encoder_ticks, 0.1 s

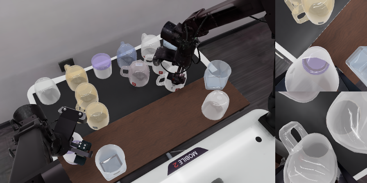R joints 23 112 67 -40 0 -18, 324 -171 63, 5 4 -100, 65 -76 0, 79. L joints 4 75 35 -35 16 52, 236 274 109, 22 -26 -94, -76 -65 1, 74. Camera -78 235 785, 48 -28 -83, -50 -87 0
2310,3325,2808,1595,2048,1843,79,2096,2898,2445,1644,2227,2635,74

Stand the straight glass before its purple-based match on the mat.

2311,3309,2818,1566,2057,1843,88,2088,2881,2468,1607,2220,2629,33
